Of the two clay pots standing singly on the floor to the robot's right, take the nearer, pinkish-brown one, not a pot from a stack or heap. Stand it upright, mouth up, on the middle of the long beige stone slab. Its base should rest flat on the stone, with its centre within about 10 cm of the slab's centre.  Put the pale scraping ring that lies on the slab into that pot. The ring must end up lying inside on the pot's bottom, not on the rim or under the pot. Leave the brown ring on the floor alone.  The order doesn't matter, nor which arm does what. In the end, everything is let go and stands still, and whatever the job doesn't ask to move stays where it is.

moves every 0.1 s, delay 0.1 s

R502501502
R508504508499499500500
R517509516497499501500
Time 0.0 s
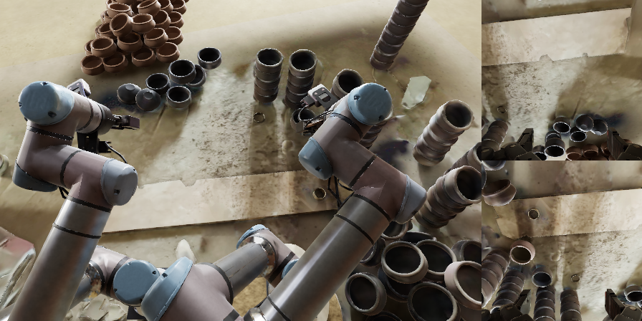C559 R559670378497588547400498498088 L417664377501586552400502500087

R528516528495498501500
R539524539493497501500
R548535551491496501500
R556548562489495501500
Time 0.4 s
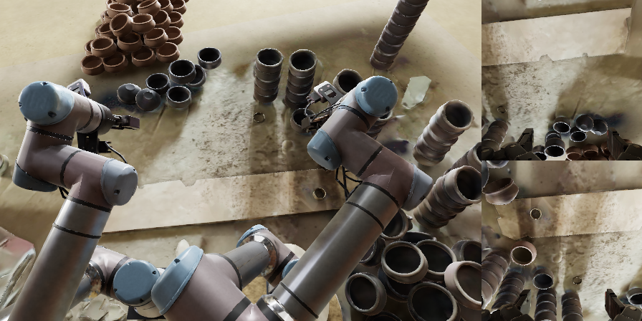C559 R565674384496590543400497497088 L417664377501586552400502500087

R561563571487495501500
R564579578486494501500
R549566561489495501500
R548579563488495501500
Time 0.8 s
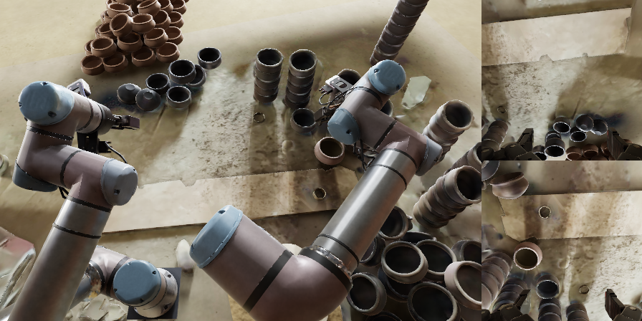C559 R578687400494594534400496493088 L417664377501586552400502500087

R546592565487494501500
R547612570486493501500
R536593556489494501500
R533605555488494501500
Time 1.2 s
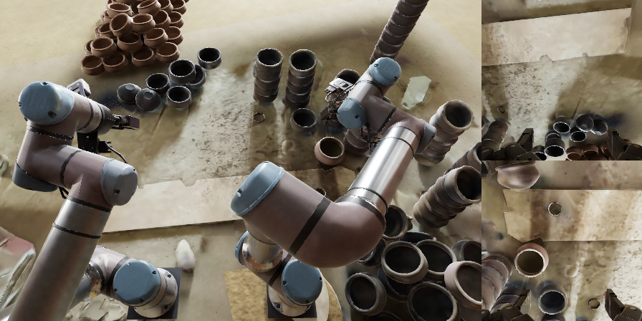C559 R589708416492597524401494489088 L417664377501586552400502500087

R528615552488493501500
R520593540490495500500
R517606539490494500500
R513613536489494500500
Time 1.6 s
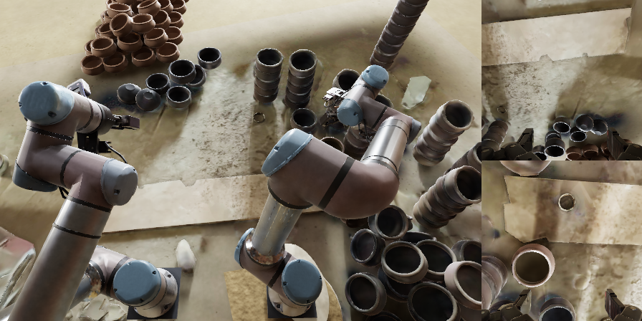C559 R596733428490599514401492485088 L417664377501586552400502500087

R510621533489494500500
R506597525491495500500
R503594520492495500500
R501586515493495500500
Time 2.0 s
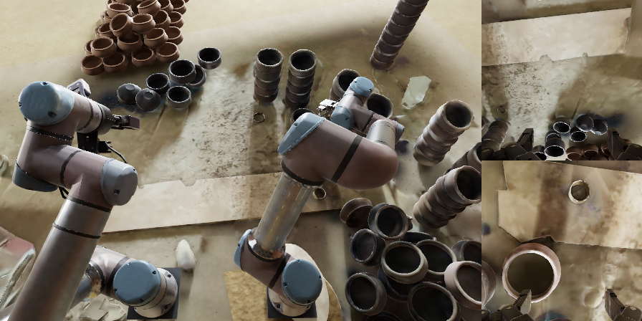C559 R599758436490599505402491481088 L417664377501586552400502500087

R499577512494496500500
R499562508495497500500
R499542505496498500500
R499525503
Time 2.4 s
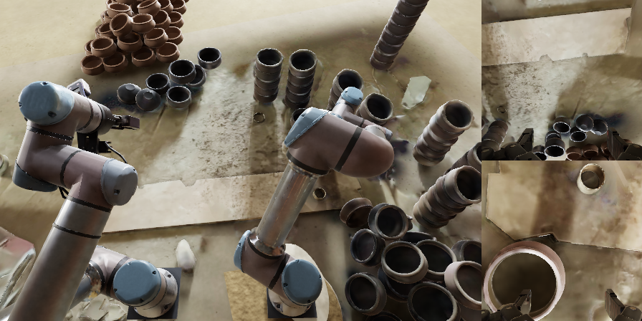C559 R599777439490599499403490478088 L417664377501586552400502500087

R499513502
R500507501
R500503501
hold
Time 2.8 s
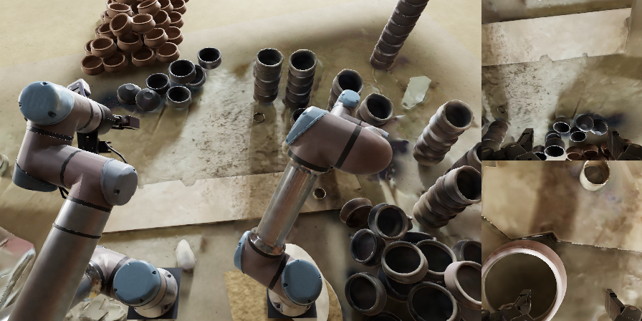C559 R598781439490599498403490478088 L417664377501586552400502500087

hold
hold
hold
hold
R500503500500500500488
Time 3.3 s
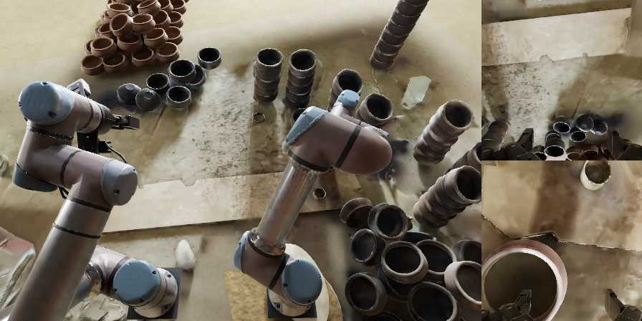C559 R598782439490599497403490478088 L417664377501586552400502500087

R500507500500500500488
R500512501500500500470
R500516501500500500471
R499519500500500500465
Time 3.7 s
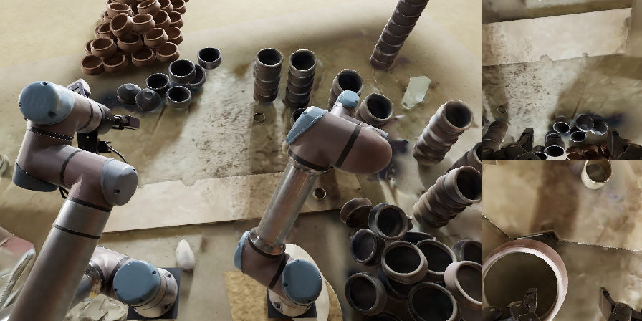C559 R599783440490599497403490478076 L417664377501586552400502500087

R499520500500500500465
R499520500500500500480
R499519499500500500483
R499517499
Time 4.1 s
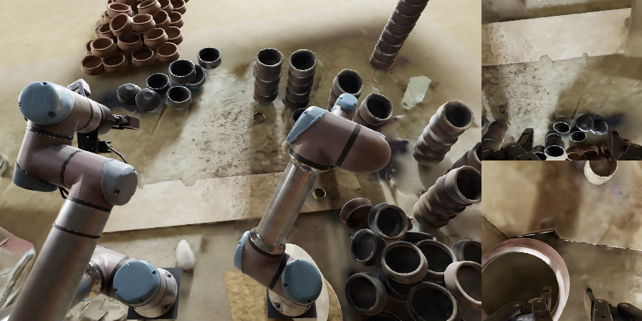C559 R599787440490599498403490478042 L417664377501586552400502500087

R499515499
R500514499
R500513499
R500511499500500500460
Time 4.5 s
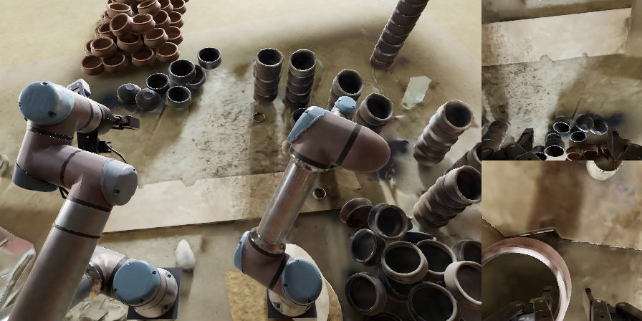C559 R599791440490600498403490478041 L417664377501586552400502500087

R500509499500500500460
R499506499500500500460
R499503499
R499501499500500500476
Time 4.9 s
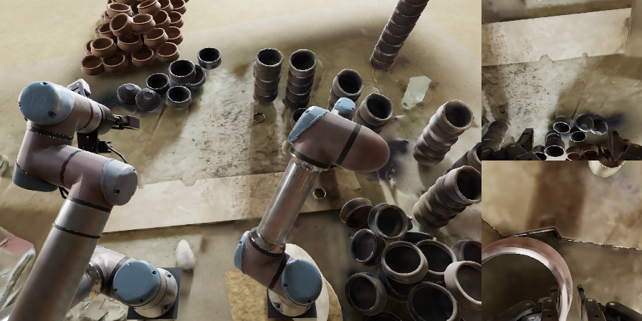C559 R599793440490600498403490478018 L417664377501586552400502500087

R500500499500500500489
R495495500500500501491
R490491500500500500492
R476478499500500500492
